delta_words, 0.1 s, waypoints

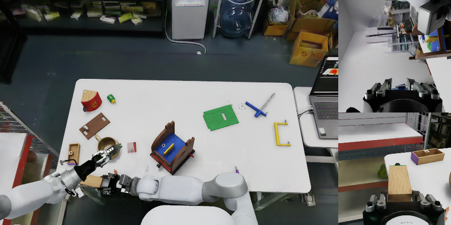R -353 1324 322, -84 50 20, 23 0 97, 48. L -224 1092 413, 80 -2 60, -4 99 9, 33. Camera 1338, -2 89 46, 100 2 0

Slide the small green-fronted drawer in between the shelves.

R right 0 tipaway 0 close 43 L right 11 down 30 near 7 tipnear 3 ccw 3 tipright 8 open 1
